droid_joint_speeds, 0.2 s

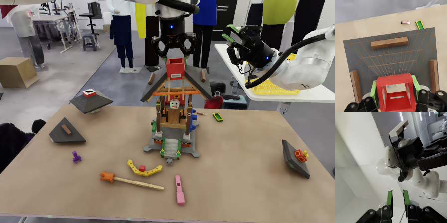R joints -1 5 -1 -124 111 65 -19, 501 -156 457, -12 85 51, -26 47 -84, 23. L joints -34 8 -6 -86 4 109 -36, 532 1 346, 23 -13 -96, -6 -99 12, 61. Camera -101 18 577, 82 1 -57, 3 -100 2

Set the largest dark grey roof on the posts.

[0.00, 0.00, 0.00, 0.00, 0.00, 0.00, 0.00, 0.74, -0.05, 0.11, -0.01, 0.10, 0.16, -0.06, 0.00, 0.76]
